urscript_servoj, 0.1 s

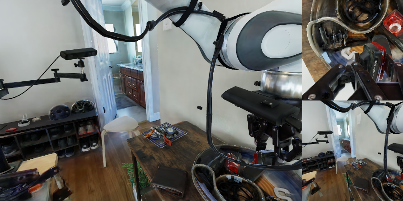R joints -14 36 -5 -90 5 128 -5, 668 -219 122, 1 1 -100, 28 96 1, 41. Camera 299 -366 389, 39 86 -33, 90 -43 -6
servoj([-0.2489, 0.6367, -0.0882, -1.5700, 0.0838, 2.2280, -0.0933])
rq_move(137)

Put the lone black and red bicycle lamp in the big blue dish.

servoj([-0.2671, 0.7123, -0.0852, -1.4637, 0.0770, 2.1860, -0.1338])
rq_move(253)
